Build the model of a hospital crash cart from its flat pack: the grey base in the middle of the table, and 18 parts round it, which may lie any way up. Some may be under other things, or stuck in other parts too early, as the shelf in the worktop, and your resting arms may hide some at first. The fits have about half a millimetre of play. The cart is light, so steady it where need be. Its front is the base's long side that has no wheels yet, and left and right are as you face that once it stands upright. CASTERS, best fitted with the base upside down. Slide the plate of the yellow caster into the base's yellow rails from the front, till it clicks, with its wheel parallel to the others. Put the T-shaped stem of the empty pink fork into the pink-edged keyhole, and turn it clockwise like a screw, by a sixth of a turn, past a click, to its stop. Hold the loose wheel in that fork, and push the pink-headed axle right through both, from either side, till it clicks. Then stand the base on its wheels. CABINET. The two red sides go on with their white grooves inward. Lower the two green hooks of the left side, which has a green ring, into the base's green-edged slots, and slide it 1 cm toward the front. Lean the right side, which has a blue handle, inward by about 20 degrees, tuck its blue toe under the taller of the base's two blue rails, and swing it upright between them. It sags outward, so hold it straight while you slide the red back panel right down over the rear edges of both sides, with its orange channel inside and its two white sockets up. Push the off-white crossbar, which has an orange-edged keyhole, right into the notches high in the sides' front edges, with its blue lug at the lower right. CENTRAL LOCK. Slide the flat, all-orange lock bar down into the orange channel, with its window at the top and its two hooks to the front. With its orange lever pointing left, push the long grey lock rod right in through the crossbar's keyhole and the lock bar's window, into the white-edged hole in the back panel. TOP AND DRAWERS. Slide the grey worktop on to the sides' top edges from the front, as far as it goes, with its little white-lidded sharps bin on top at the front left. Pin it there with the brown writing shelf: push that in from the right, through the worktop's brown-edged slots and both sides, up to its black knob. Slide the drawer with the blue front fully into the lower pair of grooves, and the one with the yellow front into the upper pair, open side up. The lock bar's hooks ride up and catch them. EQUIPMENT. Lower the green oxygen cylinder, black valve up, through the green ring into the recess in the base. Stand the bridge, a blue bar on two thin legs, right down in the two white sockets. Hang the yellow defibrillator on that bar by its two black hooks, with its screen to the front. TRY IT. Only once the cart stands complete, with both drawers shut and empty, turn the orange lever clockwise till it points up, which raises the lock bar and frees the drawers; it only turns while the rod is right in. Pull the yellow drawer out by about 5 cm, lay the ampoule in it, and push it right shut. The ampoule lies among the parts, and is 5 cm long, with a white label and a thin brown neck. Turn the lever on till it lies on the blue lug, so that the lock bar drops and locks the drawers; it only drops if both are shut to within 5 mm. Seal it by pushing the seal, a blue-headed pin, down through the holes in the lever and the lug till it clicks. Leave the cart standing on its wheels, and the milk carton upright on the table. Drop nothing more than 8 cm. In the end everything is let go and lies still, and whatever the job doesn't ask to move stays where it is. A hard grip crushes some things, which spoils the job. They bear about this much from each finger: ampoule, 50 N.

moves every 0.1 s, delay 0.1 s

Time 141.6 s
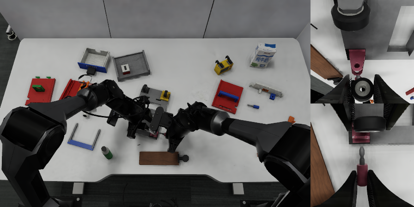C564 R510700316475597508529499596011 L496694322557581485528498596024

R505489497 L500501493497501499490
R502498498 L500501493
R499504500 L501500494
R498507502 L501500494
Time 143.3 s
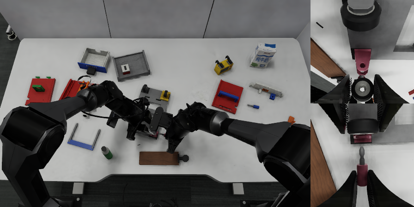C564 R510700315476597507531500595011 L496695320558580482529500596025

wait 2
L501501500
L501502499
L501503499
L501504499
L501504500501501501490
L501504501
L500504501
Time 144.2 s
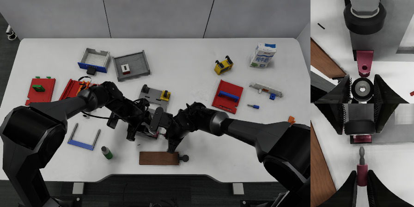C564 R510700315476597508531500595011 L496696320558579481529501596025

L500503502
L501503502
L501503501
L500503502
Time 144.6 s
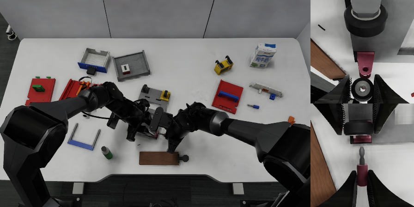C564 R510700315476597508531500595011 L496696320558579481530501595025

L498503502
L498503503
L499503504
L501502504
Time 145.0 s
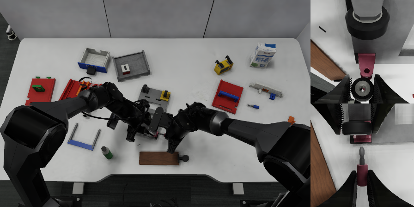C564 R510700315476597508531500595011 L496697319557580481530501595025

L502502503
L502503504
L501504505
L501505504
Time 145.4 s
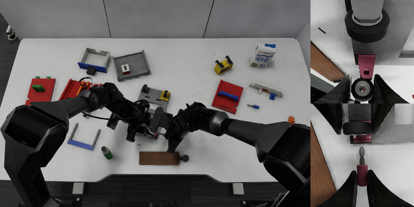C564 R510700315476597508531500595011 L496697319557580480530502595025

L501505504
L501503504
L500502504
L500501503
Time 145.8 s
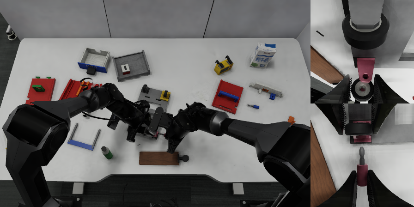C564 R510700315476597508531500595011 L496698319557580480530502595025

L500501503
L500501503
L500501503
hold
hold
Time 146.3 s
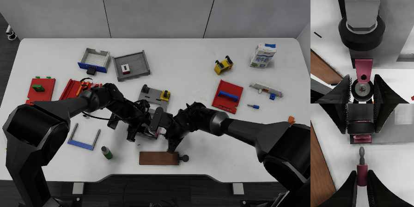C564 R510700315476597508531500595011 L496699320557580482530501595025

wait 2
L501503500
L501506500
L501508500
L501508499
L501506499
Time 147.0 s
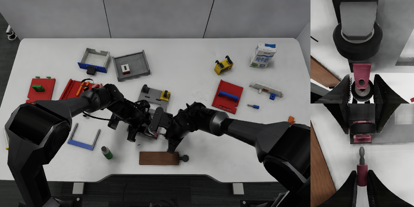C564 R510700315476597508531500595011 L496700321557580482530500596025

L500503498
L500501498
hold
hold
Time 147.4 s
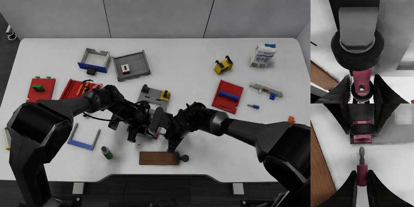C564 R510700315476597508531500595011 L496701320557580482530500596025

hold
R499500501
R498500501
R497500501
R497500501
R497501501500500500490
R498501501
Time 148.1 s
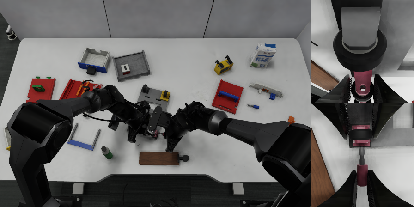C564 R509700316476597508531500595011 L496702320557580482530500595025

R498500500
R498500500
R498500500500500501490
R498500500
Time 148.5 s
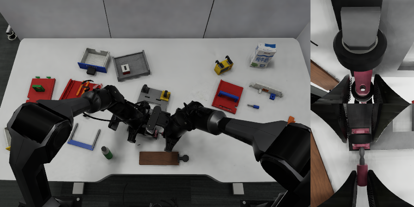C564 R508700316475597508531500595011 L496702320557580482530500595025

R499500501
R499500502
R499500501
R499501499
R499500499
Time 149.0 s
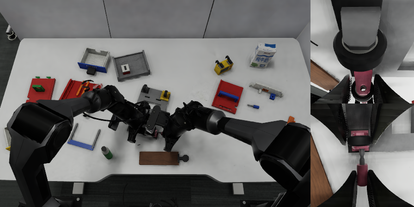C564 R507700317475596509531500595011 L496702320557580482530500595025

R499499499
R499499500
R499499501
R498499501
R498500500
R497500500
R497500500
R497499500
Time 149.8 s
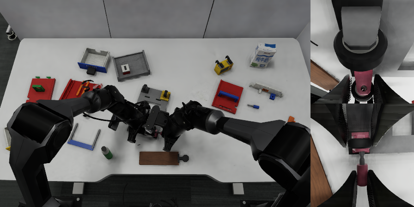C564 R507700317475597508531500595011 L496702320557580482530500595025

hold
hold
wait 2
R498498501 L501499499
R496498502501501501490 L502499499
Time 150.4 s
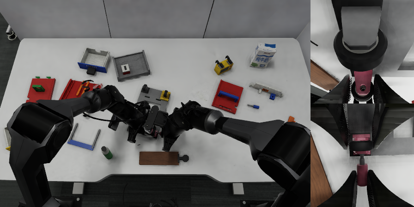C564 R506700317475597508530500595011 L496702320557580482530500595025

R492497503 L503498498500500499490
R490496505502500502490 L504498497
R490496505502500502490 L503498497
R490495506503500503490 L504497496499500499490
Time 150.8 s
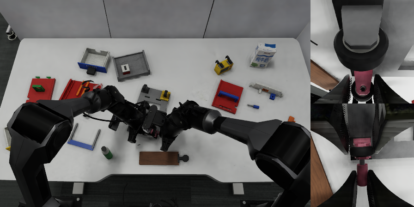C564 R505700317475597508531500595011 L496702320557580482529500596025

R490494506503500504490 L505497495
R489493507504500504490 L507496494498501498490
R489492508504500505490 L507496494498501498490
R488491508504501505490 L507496494498502498490
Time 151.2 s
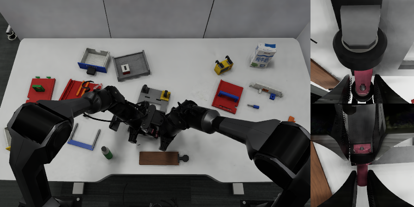C564 R504700317475596508531500595011 L497701320558580482529500596025

R487490509505501506490 L508495493498502498490
R487490509505501506490 L508495493498502498490
R487491509505500506490 L507495493498502498490
R490493508504500504490 L505496495
R492494507503500503490 L503497496499501499490
R493496505502501502490 L502498498
R495497504501500501490 L500499499500501500490
R496499503501500500490 L497500501
R497499502 L497500501500500501490
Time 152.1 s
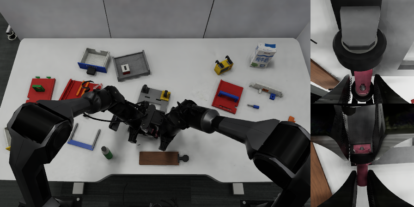C564 R504700318475597508531500595011 L496701320558580482529500596025

R497499502 L498500501
R497499502
R497499502
R497499502
R497499502
R498499502
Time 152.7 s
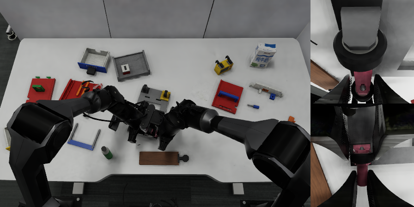C564 R503700318476597508531500595011 L496702320558580482529500596025

R498499502
R498499502
R499499501
R499499501
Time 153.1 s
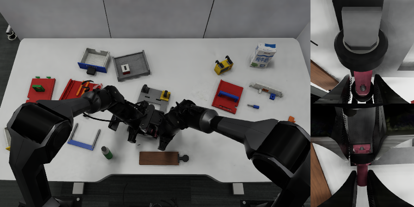C564 R503700318475597508531500595011 L496702320557580482529500596025

hold
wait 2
R499499500500500500514 L500500500500500499514
R500499500500500500512 L500500500500500499513
R500499500500500500509 L500500500500500500511
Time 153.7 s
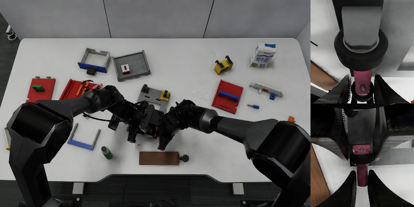C564 R502700318474596510531499595017 L496702320557580482529500596031

R504502497
R505503496497500498500
R505502496497499498500
R507493495498500498500 L494492502
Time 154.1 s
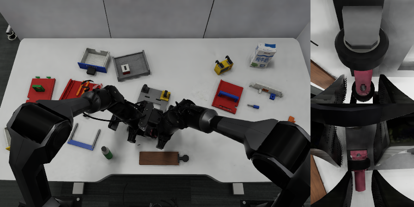C564 R502699319473596511531498595022 L496702320557580482529500596036

R508484495 L489484504
R513477491501501501500 L484480504501501504500
R518474487502503503500 L481480504501502509500
R526480479504505505500 L481484505503502514514
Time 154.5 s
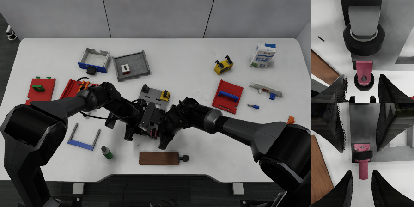C564 R504694317473596510531499595022 L493697321556581482530501595036

R529487475505506506500 L482489506503501516514
R525492478506505506500 L486492506503501515507
R514495487504503504500 L486492509505499516522
R505497495503502502500 L485490512507498516522
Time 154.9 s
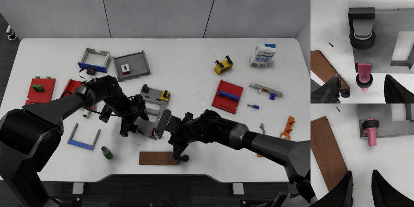C564 R512689309469594516537496593022 L488694323542589483531503595054

L487491512507498514512
L492498510506498510505
L497504507504499506505
L499507505503499504500
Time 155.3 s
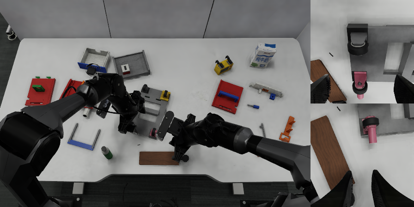C564 R513689309468593518538495592022 L484692325530595489530502596073

L501509506504499503500
L501511507504499503500
L501512506503499503500
L500513505502499503500
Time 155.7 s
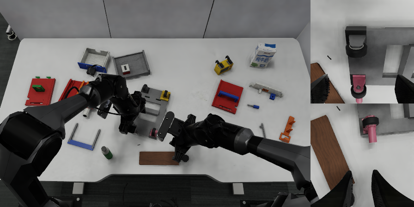C564 R513689309468593518538495592022 L484694326527596491529501596075

L499510504502499503500
L499508503502499502500
L500505503
L499505502
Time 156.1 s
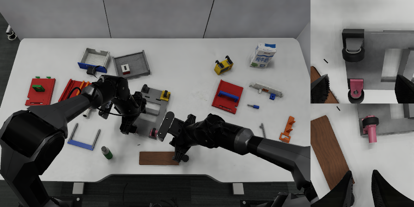C564 R513689309468593519538495592022 L484695327526596492528500596075

L499505501
L499505501
L499505501
L499503501
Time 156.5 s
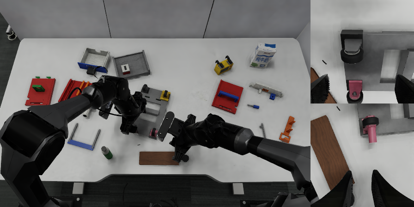C564 R513689309468593519538495592022 L484696327526596493528500596075

hold
hold
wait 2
L502508499
L504515499
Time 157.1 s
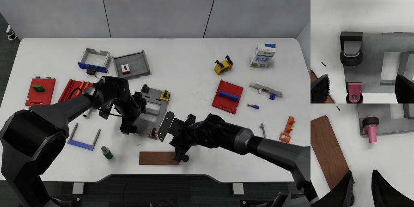C564 R513689309468593519538495592022 L484697327525597493528499596075

L505518499
L504512499
L504509500
L504508499
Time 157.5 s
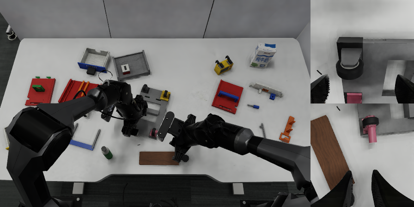C564 R513689309468593519538495592022 L485702327524597493528500596075

L504509499
L504509498
L505508499
L505508499
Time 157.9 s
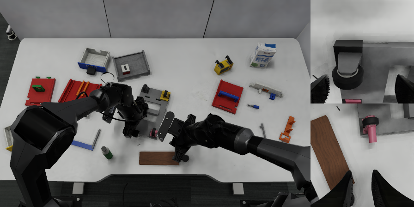C564 R513689309468593519538495592022 L485705327524597494528500596075

L504506499
L503503499
L502501499
L502500499
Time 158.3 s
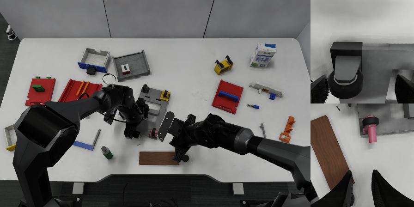C564 R513689309468593519538495592022 L486707327524597494528500596075

L502500499
L502500499
hold
L501500500500500501460
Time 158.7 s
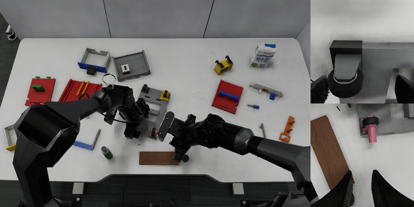C564 R513689309468593519538495592022 L486707326525597493528499596075

L500500500500500501460
L500499500500500501460
L500499501500500501460
L500499501500500500460
